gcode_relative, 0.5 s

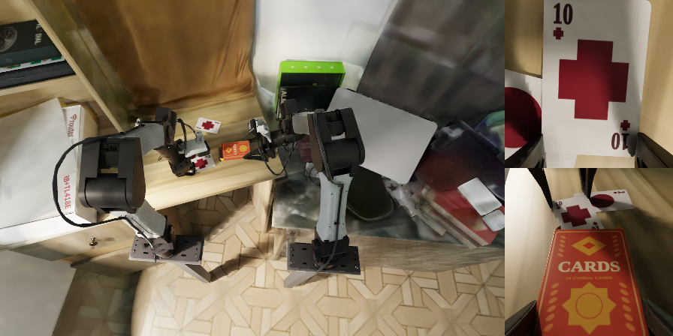R 331 18 47, -16 90 -41, 99 16 -4, 62. L 270 207 16, 12 -23 -97, -87 -49 1, 55. Camera -153 -23 848, 46 2 -89, 6 -100 1

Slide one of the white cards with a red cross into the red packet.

T1 G91 G1 X0.0 Y0.0 Z0.0 A0.0 B0.0 C0.0 S40.1
T2 G91 G1 X4.1 Y6.4 Z26.1 A-1.9 B2.1 C-2.1 S50.9
